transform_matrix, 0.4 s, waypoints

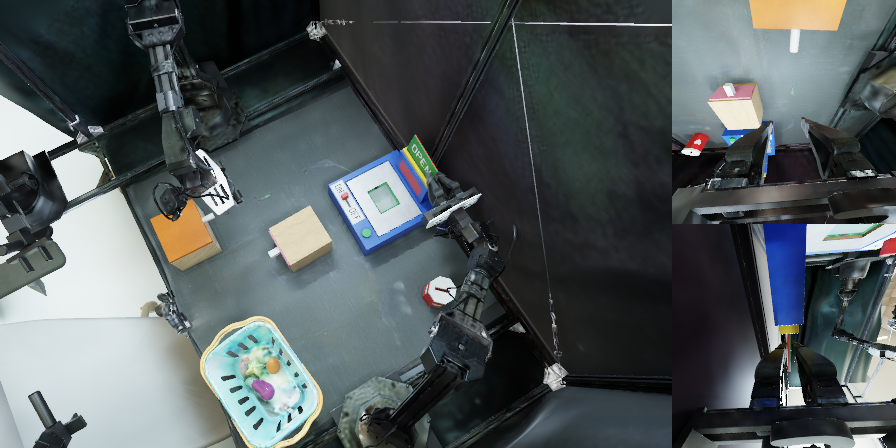R 381 -41 209, 2 100 -8, -100 2 4, 4. L -39 152 202, 21 1 -98, -4 100 0, 44. Camera -33 -301 1193, 15 26 -95, 86 -50 0
right matrix: -0.039 -0.999 0.020 0.381 -0.076 0.023 0.997 -0.041 -0.996 0.038 -0.077 0.209; gripper: 0.004
left matrix: -0.976 -0.039 0.213 -0.039 -0.038 0.999 0.011 0.152 -0.214 0.002 -0.977 0.202; gripper: 0.044

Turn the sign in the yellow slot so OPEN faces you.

right matrix: -0.019 -1.000 0.023 0.381 -0.054 0.024 0.998 -0.042 -0.998 0.018 -0.054 0.225; gripper: 0.000
left matrix: -0.976 -0.039 0.214 -0.039 -0.037 0.999 0.010 0.152 -0.215 0.002 -0.977 0.202; gripper: 0.045
